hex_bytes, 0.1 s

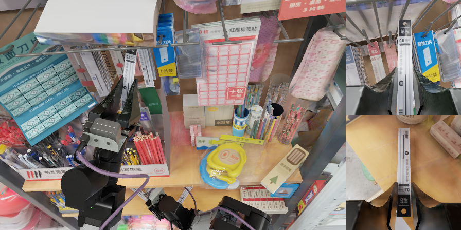R -188 1019 375, -72 35 59, 63 0 77, 21. L -129 372 379, 30 -69 65, 95 22 -21, 21. Camera 1065, -8 78 61, 99 10 0

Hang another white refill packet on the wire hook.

800800800800800800E157FE7F8802800800800E3B
